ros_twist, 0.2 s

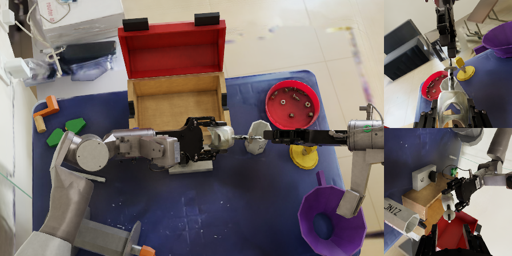R 420 -186 184, 30 85 -43, -10 48 87, 43. L 451 -86 137, 2 -97 -24, -89 9 -45, 48. Camera 153 12 988, 36 -5 -93, -14 -99 0

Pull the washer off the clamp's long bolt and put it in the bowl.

right_twist: {linear: {x: 0.010, y: 0.034, z: -0.017}, angular: {x: 0.00, y: 0.00, z: 0.00}}
right_gripper: {position: 0.044}
left_twist: {linear: {x: 0.000, y: 0.000, z: 0.000}, angular: {x: 0.00, y: 0.00, z: 0.00}}
left_gripper: {position: 0.029}
